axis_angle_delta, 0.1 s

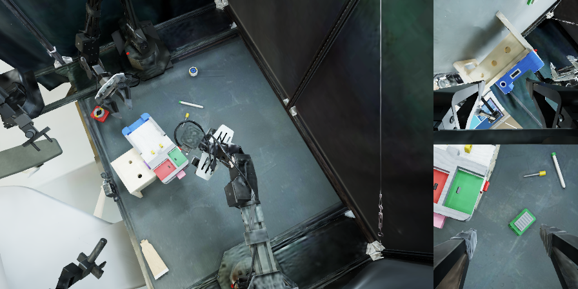R 26 -59 240, -25 58 -78, 81 56 16, 59. L -151 206 136, 18 -94 -28, 74 -5 67, 58. Camera -40 -298 1037, 13 27 -95, 90 -44 0

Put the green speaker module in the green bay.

right position: 2.4 1.8 -2.1; rotation: -0.41 0.31 0.85 10.5; gripper: 5.9
left position: -1.0 1.0 -0.2; rotation: 0.19 0.96 0.21 11.7; gripper: 5.9
